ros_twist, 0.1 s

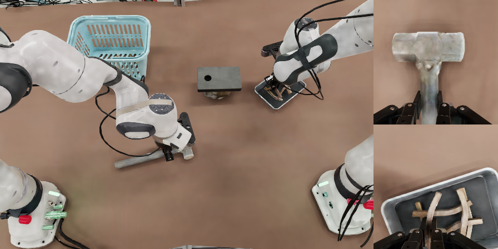R 429 -377 43, 1 0 -100, 32 -95 0, 9. L 166 77 23, -1 2 -100, -98 -22 1, 26. Camera -245 9 1071, 45 -1 -89, -4 -100 -1

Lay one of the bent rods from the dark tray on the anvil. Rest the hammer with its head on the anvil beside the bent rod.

right_twist: {linear: {x: 0.003, y: 0.002, z: 0.064}, angular: {x: 0.00, y: 0.00, z: 0.00}}
right_gripper: {position: 0.000}
left_twist: {linear: {x: 0.003, y: -0.007, z: 0.069}, angular: {x: -0.03, y: 0.00, z: 0.01}}
left_gripper: {position: 0.000}
